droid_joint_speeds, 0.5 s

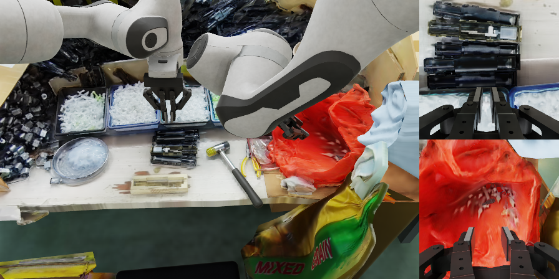R joints 58 20 -17 -118 -30 107 97, 437 -254 153, 7 -69 -72, -99 -10 0, 30. L joints -18 59 -28 -63 22 108 95, 598 52 75, -15 5 -99, 7 100 4, 10. Camera -124 -13 727, 69 -4 -72, -8 -100 -2

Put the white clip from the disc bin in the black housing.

[0.00, 0.00, 0.00, 0.00, 0.00, 0.00, 0.00, 0.65, 0.00, -0.01, 0.00, -0.02, 0.00, 0.02, -0.01, 0.88]
